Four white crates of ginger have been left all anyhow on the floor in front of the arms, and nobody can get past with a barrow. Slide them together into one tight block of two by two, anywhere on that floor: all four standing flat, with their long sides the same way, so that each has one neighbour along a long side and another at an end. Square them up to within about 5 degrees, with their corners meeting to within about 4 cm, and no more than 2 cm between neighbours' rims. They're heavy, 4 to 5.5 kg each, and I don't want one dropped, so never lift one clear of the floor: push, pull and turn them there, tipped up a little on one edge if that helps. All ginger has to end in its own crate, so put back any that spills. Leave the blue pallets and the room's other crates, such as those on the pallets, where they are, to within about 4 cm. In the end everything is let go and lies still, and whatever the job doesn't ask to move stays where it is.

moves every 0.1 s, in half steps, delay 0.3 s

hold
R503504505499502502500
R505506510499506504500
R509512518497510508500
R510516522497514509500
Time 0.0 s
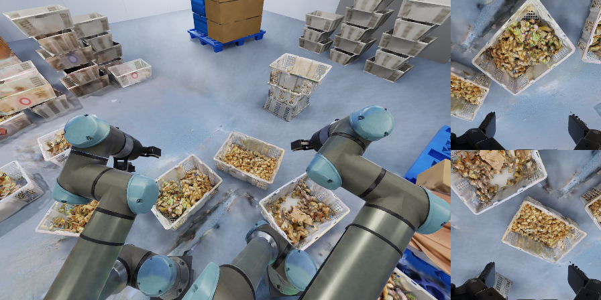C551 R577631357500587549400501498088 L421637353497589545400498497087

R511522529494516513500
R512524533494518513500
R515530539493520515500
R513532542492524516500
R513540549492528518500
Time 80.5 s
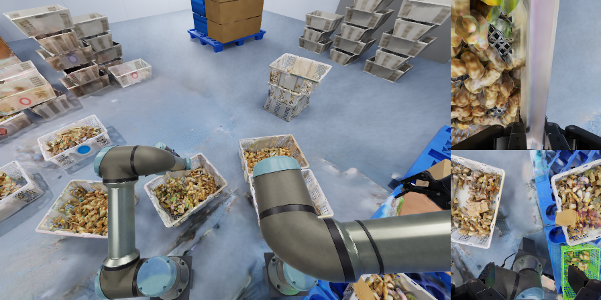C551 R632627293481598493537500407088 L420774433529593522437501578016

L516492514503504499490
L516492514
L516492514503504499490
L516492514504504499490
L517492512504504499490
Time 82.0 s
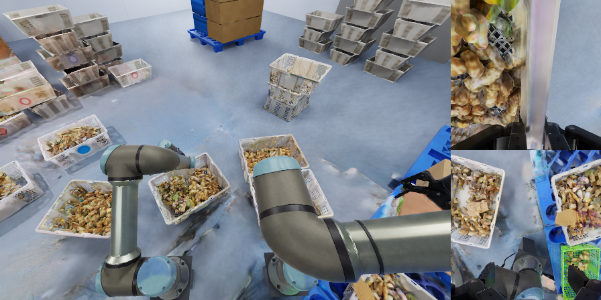C551 R632627293481598493537500407088 L429774437531593520444501583016

L517492512
L516492514
L516492514503504499490
L516492514
L517492512503506499490
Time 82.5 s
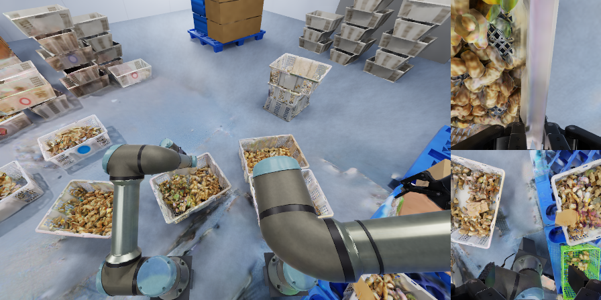C551 R632627293481598493537500407088 L432774438531593519447501584016

L517492512
L517492512
L517492512503504499490
L517492512
L513492511
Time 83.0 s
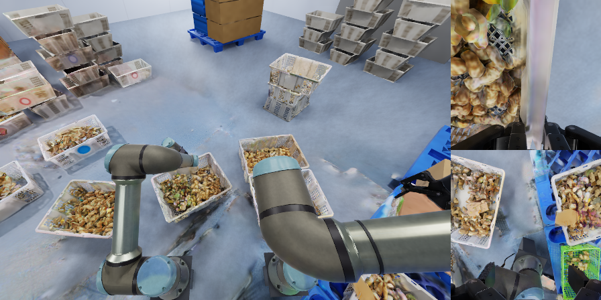C551 R632627293481598493537500407088 L435774439532593518449501586016

L513492511503502499490
L513492513
L513492513503504499490
L511492510
L511490510
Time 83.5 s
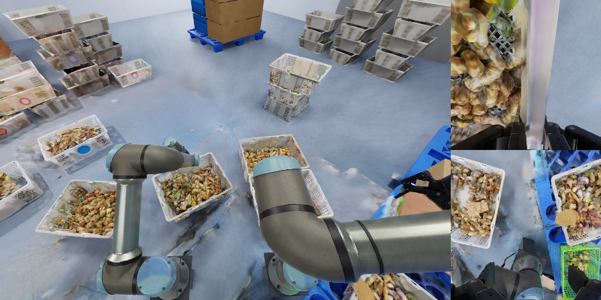C551 R632627293481598493537500407088 L437774440532593517450501587016

L511490510
L511492510504502499490
L509492511
L509492511
L510492509503502499490
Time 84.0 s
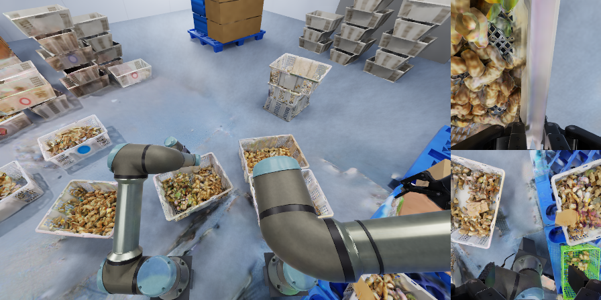C551 R632627293481598493537500407088 L439773440533593517451501587016

L511492510
L511492510503504499490
L510492509
L510492509
L510492509
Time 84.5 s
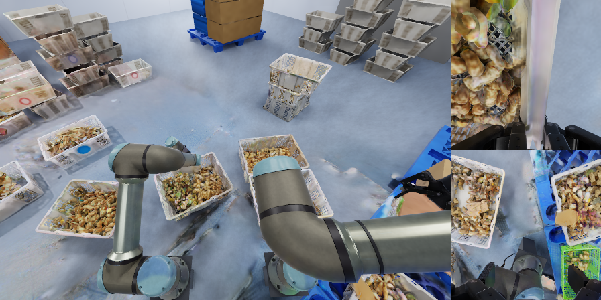C551 R632627293481598493537500407088 L440773441533593517452501588017

L510492509
L510490509503502499490
L508492509
L508492509
L506492508
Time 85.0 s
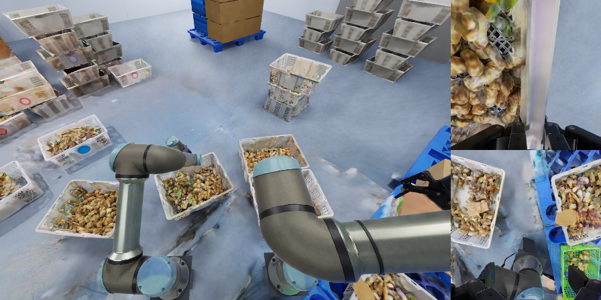C551 R632627293481598493537500407088 L441773441533593516453501588017

L506492508
L506492508
L506492508
L506492508
L506492508
L505490510
L507490511503504499490
L509490511
L511490512
L511490512503502499490
L513492513503504499490
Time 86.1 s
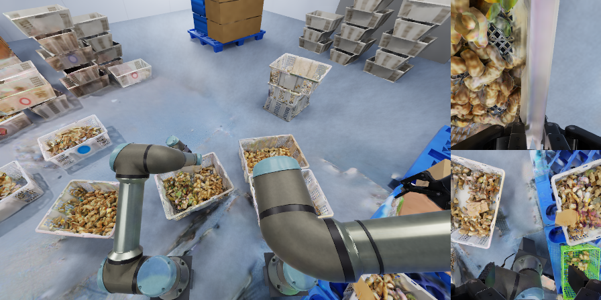C551 R632627293481598493537500407088 L441773441533593516454501589017

L515492513
L516492514504504499490
L516490514
L516490514503504499490
L518490514
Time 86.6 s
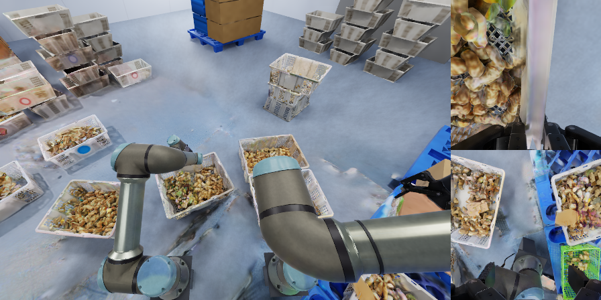C551 R632627293481598493537500407088 L443773442534593515456501590016

L519490513503506499490
L519490513504504499490
L517492512504506499490
L517492512
L517492512
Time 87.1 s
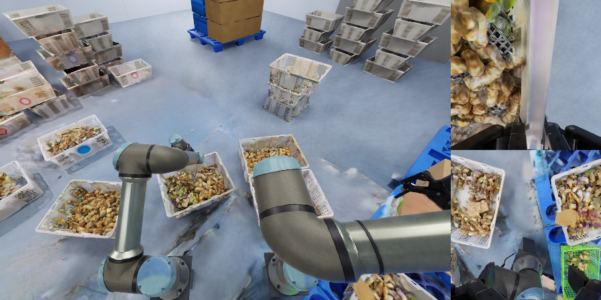C551 R632627293481598493537500407088 L446773443534593514458501591016

L519490513503504499490
L517490512
L519490513503506499490
L517490512
L519490513
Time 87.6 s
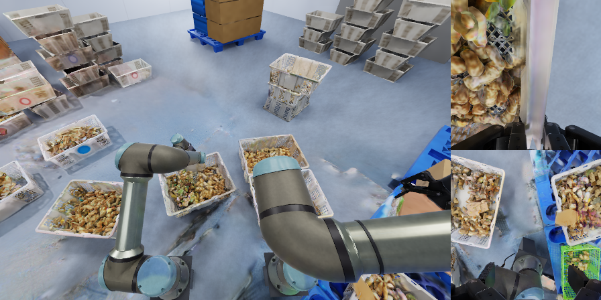C551 R632627293481598493537500407088 L449773444534593514461501592017

L517490512503504499490
L519492513
L518492514
L516490514503504499490
L516490514
